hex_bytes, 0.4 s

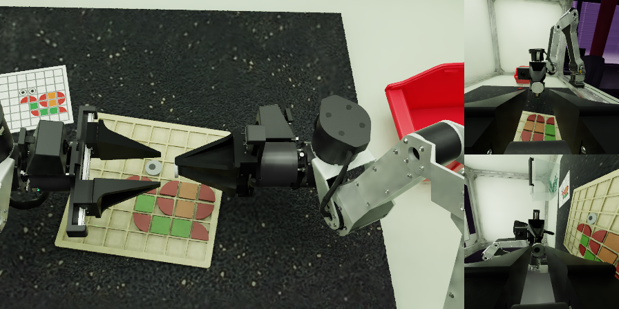R -3 562 262, -100 4 -4, 4 100 0, 24. L -44 561 255, 100 4 5, 5 -2 -100, 38. Camera 691, 9 89 44, 100 -10 0

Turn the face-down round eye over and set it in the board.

8C88AD8D94BC81F85AD186C689763193E5176DF7A1
